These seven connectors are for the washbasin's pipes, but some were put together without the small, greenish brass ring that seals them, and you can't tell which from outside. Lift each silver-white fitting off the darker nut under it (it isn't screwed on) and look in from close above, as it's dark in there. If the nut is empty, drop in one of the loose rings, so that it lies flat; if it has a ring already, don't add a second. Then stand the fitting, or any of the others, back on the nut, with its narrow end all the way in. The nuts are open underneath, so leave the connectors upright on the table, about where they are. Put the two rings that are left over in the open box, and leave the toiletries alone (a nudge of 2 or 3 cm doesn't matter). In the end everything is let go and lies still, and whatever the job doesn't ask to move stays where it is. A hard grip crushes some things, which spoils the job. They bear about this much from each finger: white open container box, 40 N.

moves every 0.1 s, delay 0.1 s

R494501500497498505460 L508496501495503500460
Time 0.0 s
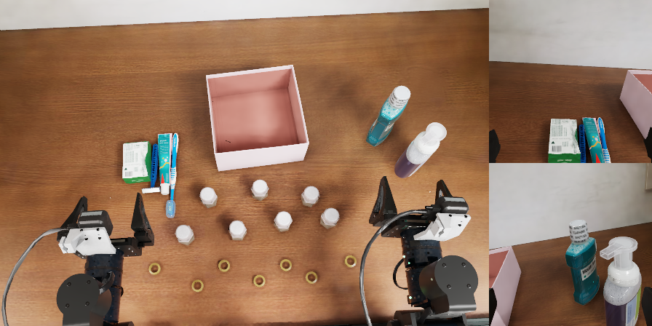C568 R569676314501507600599515498096 L441678308495508600600495505095

R488502499493497510460 L516492501490507499460
R484505499489496515468 L521487502487509499469
R486500498489499517487 L523476504489510499487
R487500497488501518494 L524481505488510500493
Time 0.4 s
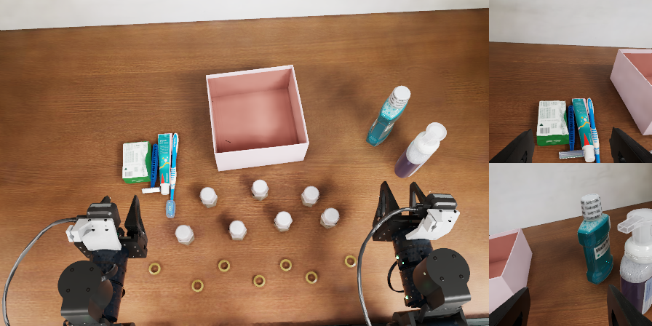C568 R563682314493521597597524502045 L446680308504525597600494497044

R487505497487502519500 L524488505486510500500
R488508495485504518500 L524491505485509501500
R487509494484505517500 L524491506485509501500
R487508492484506516500 L525491507486509502500
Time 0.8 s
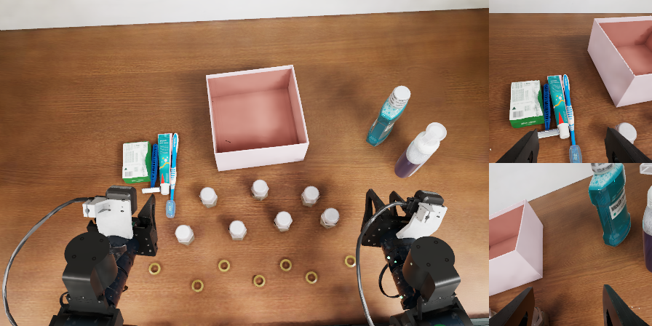C568 R556690311486540590592538497045 L455682309515547587599493486044

R488508491483508515500 L524492507486508502500
R489508490483510514500 L525493507486508503500
R489508489483511512500 L525493507486508503500
R491508486483513510500 L527494507487508504500
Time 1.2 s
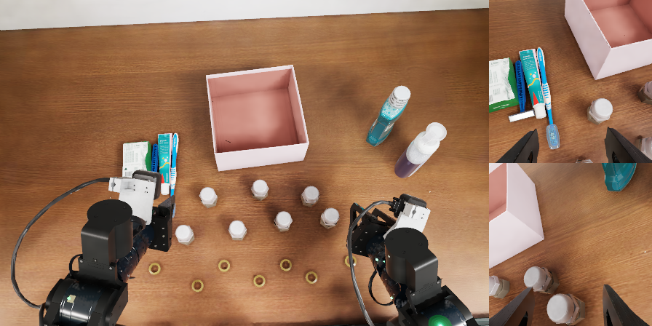C568 R551698306484560578588544484045 L463685309522566572597492477044

R492507485482514507500 L528496507487508504500
R494505483484516504500 L528497506487508505500
R495503483485518502500 L528498506487508505500
R498500482488520498500 L529500506487508506500
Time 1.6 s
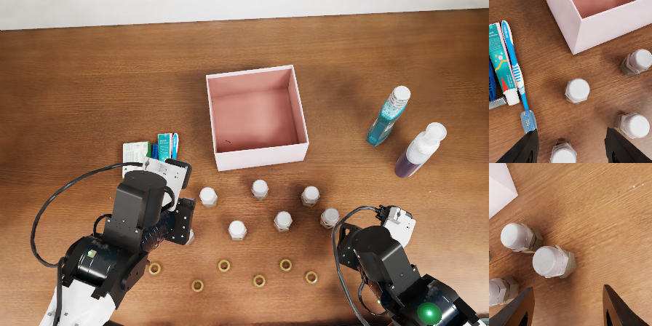C568 R548706296490579560587537467045 L472689309524582552594493468044

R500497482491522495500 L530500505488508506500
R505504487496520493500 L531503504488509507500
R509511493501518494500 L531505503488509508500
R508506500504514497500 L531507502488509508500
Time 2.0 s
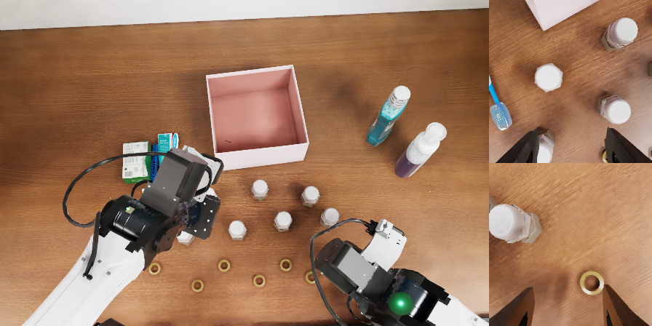C568 R548710288505587549585522451045 L481694308521592532591494459044

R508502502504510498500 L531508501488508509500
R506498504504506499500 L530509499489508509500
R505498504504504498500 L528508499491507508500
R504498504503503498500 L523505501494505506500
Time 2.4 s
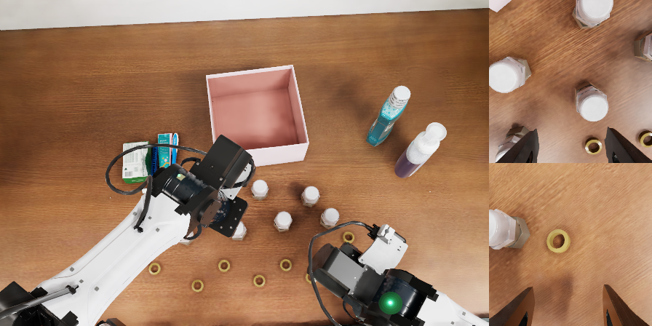C568 R549711288508587549581523446045 L490700305512598514586496450044

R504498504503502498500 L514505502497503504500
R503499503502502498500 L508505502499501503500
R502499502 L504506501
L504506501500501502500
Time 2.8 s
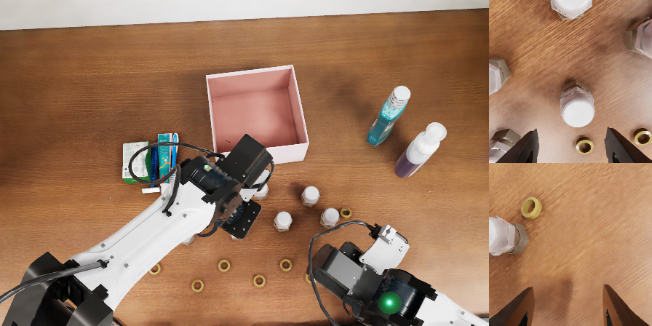C568 R550711289511585551581522445045 L493703304509599509585497448044

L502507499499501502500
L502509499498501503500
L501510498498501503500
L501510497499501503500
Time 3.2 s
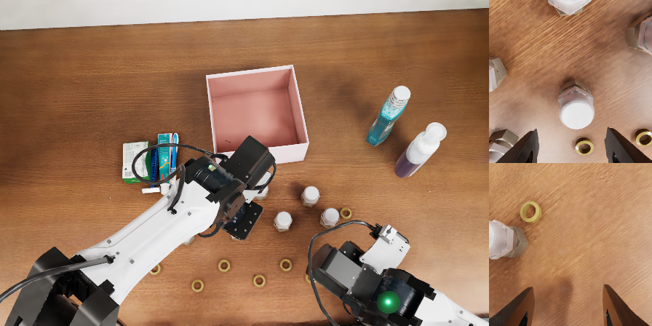C568 R550711289512585551580522445045 L493705304507600507585498447044

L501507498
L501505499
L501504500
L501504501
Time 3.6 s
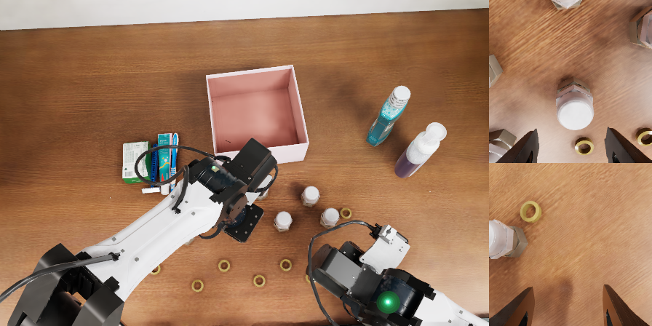C568 R550711289512585551580522445045 L493705303506600506585498447044

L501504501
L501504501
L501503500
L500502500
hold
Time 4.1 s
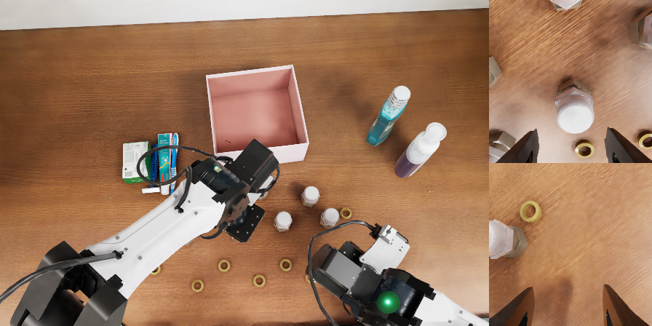C568 R550711289512585551581522445045 L493706303505600507585499447044

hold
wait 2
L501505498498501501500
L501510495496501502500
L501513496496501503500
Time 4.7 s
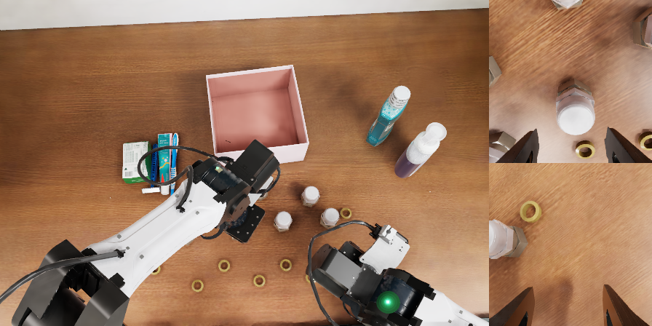C568 R550711289512585551581522445045 L493708303504600505584500446044

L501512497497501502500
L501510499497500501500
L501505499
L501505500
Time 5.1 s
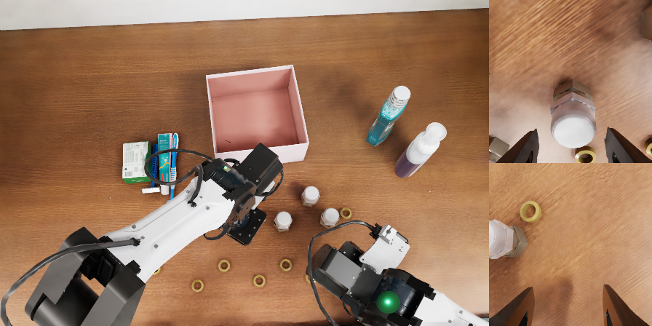C568 R550711289512585551581522445045 L493712302501600501584500446044

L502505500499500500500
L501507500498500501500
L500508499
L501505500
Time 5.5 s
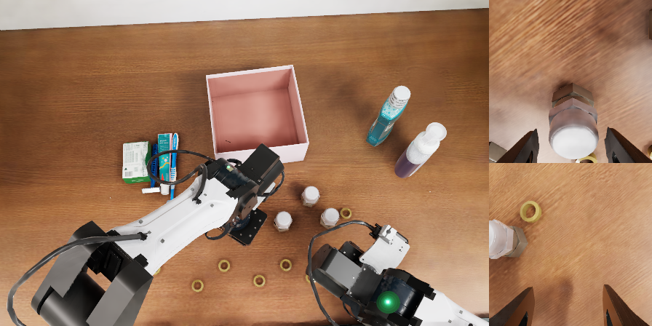C568 R550711289512585551581522445045 L493714302500600500584500446044

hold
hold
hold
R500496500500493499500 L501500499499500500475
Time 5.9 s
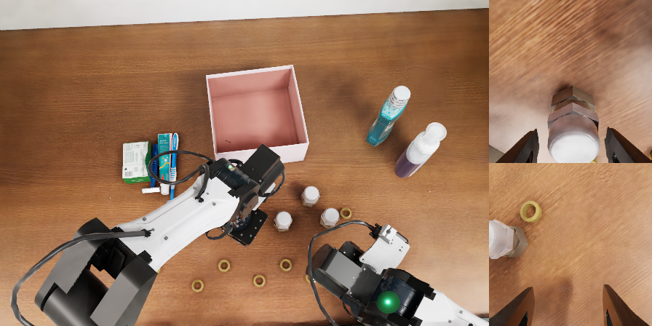C568 R550711289512585551580522445045 L493715302500600500584500446044

R501493501500486498500 L501500499499500500475
R501490500499480497500 L501500499499500500487
R502491499499476495500 L501499500500500500489
R499493497498474494500 L501496500500500499488
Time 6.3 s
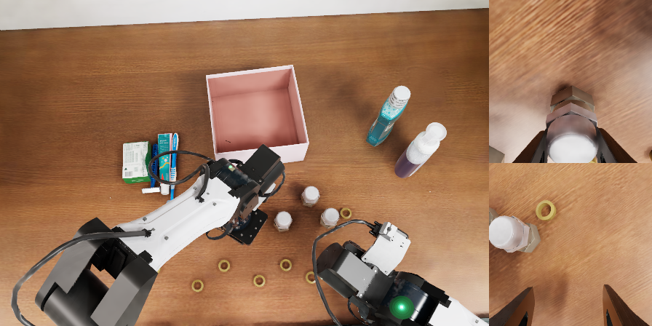C568 R550708289504584554587524457045 L493715302500600500584500446031

R496495496498473493500 L501493500501500499488
R494497494498473493500 L501489501502500498490
R492497494499473494500 L502484501503500497490
R491498494499473495500 L501477501505500496490
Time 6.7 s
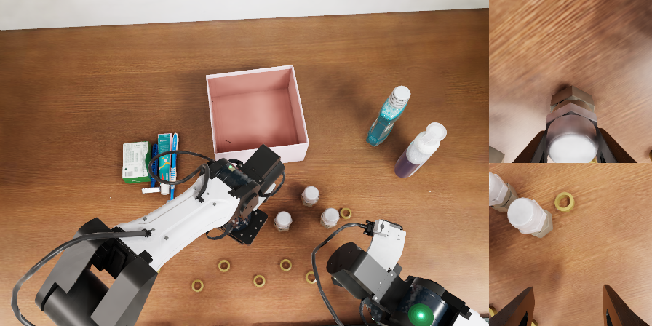C568 R548706288494585553596519481045 L493715302500600500584500446031

R491499494499473495500 L501470500506500494490
R490500494499473495500 L495467494504500496490
R490501493500473495500 L489468487501500499490
R489502493501473495500 L485475483498500501490
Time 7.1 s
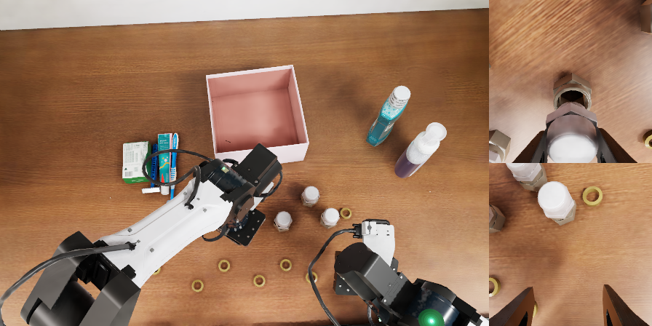C568 R545705287484585550599515506045 L491708299500600500584500446031

R489502493501473495500 L487480484497500502490
R489504493501473495500 L492485490
R489504494501473496500 L498488497
R489504493501473497500 L501488501503500497490
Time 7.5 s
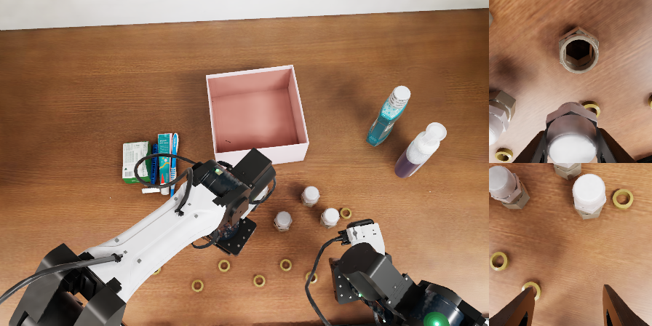C568 R541704286476585547595510530045 L487706295495600495584501446031

R489505492501472497500 L501488501503500497490
R488506492501472497500 L501488501503500497490
R487507491502472497500 L501488501503500497490
R487508491501472497500 L501491501502500497490
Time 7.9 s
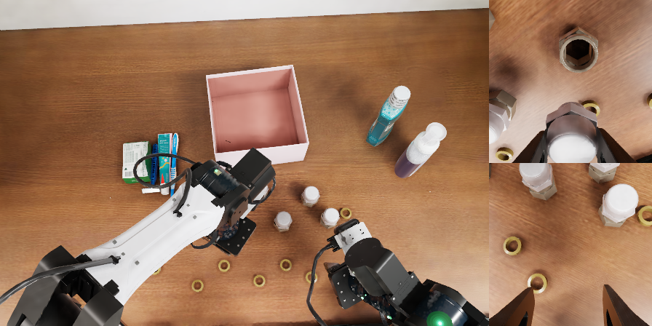C568 R538704285467585542585506553045 L487704295497600497584501446031

R489510490501472497500 L501495501
R490512490501472496500 L501498501
R489513489501471497500
R489515489501471497500
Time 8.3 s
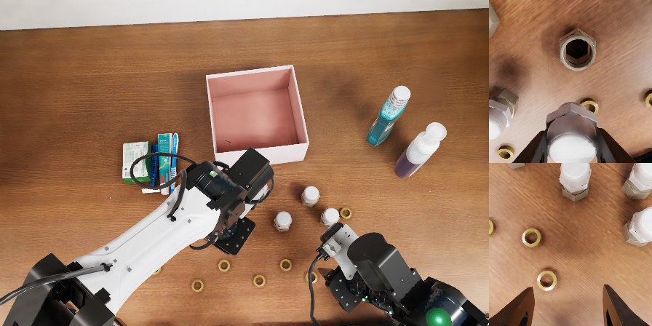C568 R535704284460584536569502572045 L487704295497600498584501446031

R490516488500472497500
R491517488500471497500
R492517488501472498500
R493518489501471499500
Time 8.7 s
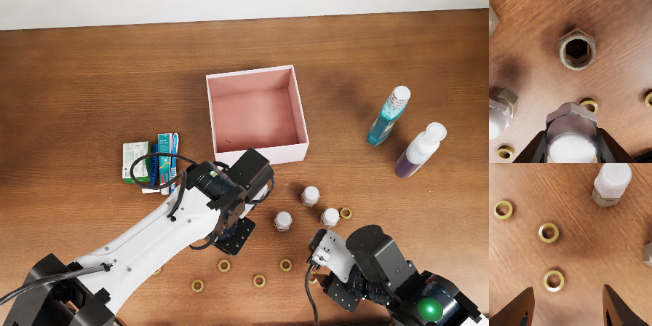C568 R532706283455585527549498587045 L487704295498600498584501446031

R493518489501471499500
R494519488501471500500
R494518488501471500500
R495518488502471501500
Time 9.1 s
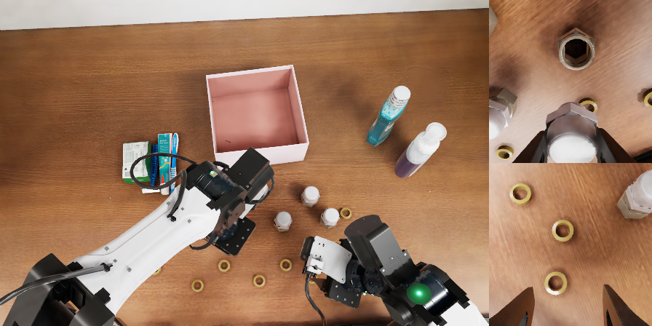C568 R531710282452586518526495596045 L487704295498600497584500446031

R496517489502471502500
R497513489501478502500
R498513489500483502500
R498512491500488503500
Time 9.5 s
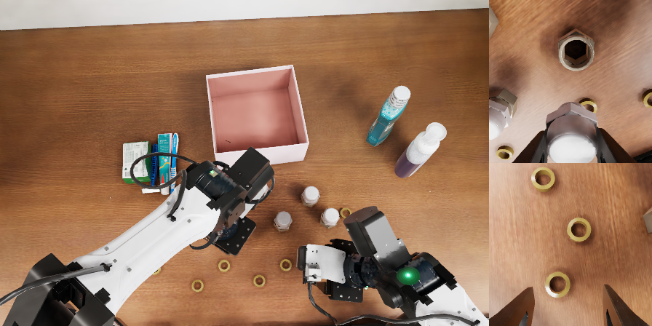C568 R530713281450586509504492600045 L487703295498600498584500446031

R499514491499490503500
R500516490498491502500
R500513490498493502500
R500510490497496502500
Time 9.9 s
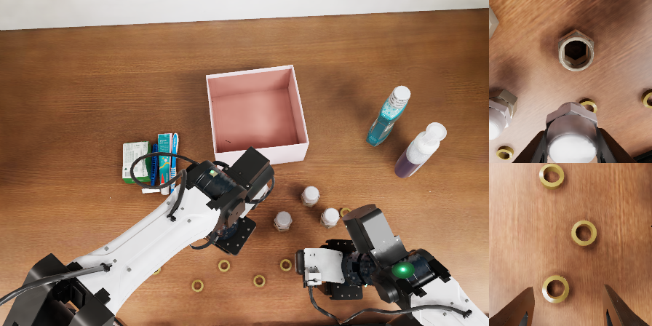C568 R530715282450586506496491599045 L487703295498600498584500446031

R501507490497497502500
R500506491497498503500
R500506491497499503500
R501506491497499502500
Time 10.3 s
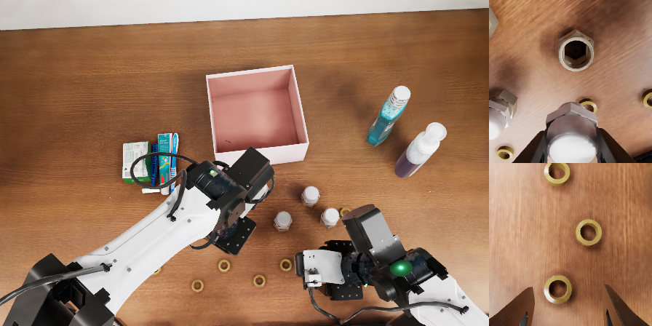C568 R530716281449586505495491599045 L487703295498600498584500446031

R500504493498499502500
R500502497
hold
hold
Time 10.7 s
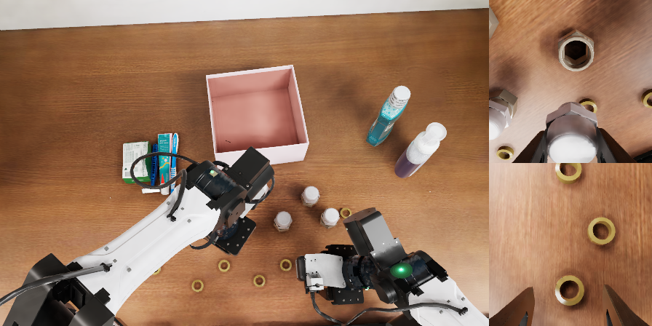C568 R530717279448585503494493600045 L487703295498600498584500446031

hold
hold
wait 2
R500504502498501499500 L493499505500497500490
R500508503497501498500 L486499511500493500490
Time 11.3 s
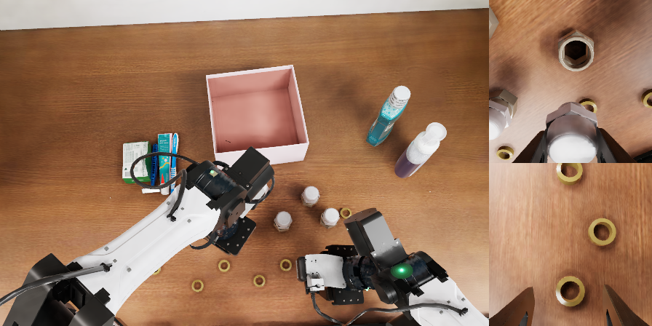C568 R530717280447585504494492600045 L487703295498600498584500446031

R500512501495501497500 L475498518501488500490
R501513500494501497500 L467498523501485500490
R501509499495501497500 L475498516501489500490
R501505499497501498500 L473499514501489500490
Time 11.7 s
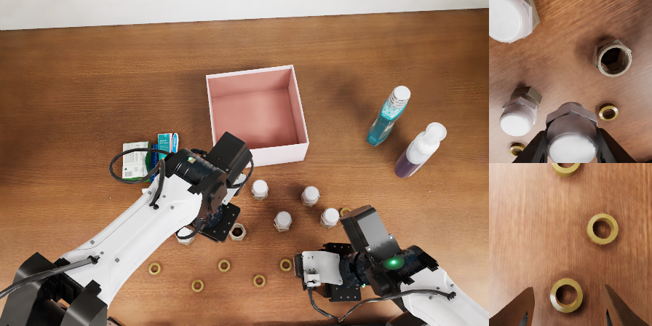C568 R530721280450586499494498600045 L479703301499600498591500459031

L469498515501488500490
L465499516500486500490
L466500513500487501490
L470500510500489501490
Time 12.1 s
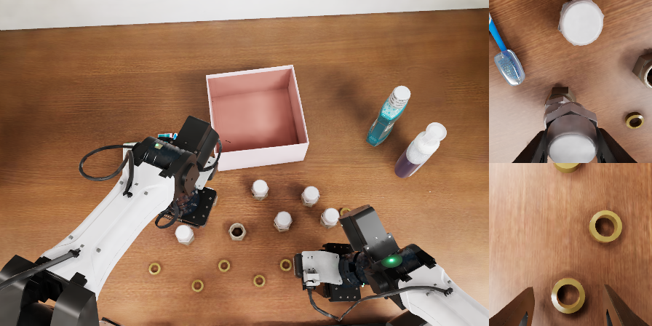C568 R530721279450586498494498600045 L469702306500600499596500472031

L473500508500490501490
L477499506500492501490
L482499505500494500490
L485499504501495500490
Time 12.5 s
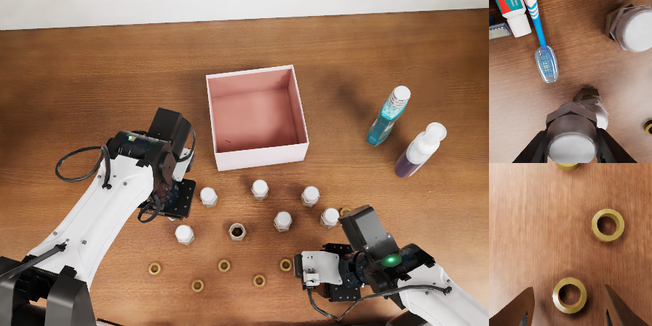C568 R530722279450587498495499600045 L462702308500600498598500482031

R500499502 L487499504501496500490
R500499502 L488499503501496501490
R500499502 L489500502500496501490
R500499502 L489500502500496501490
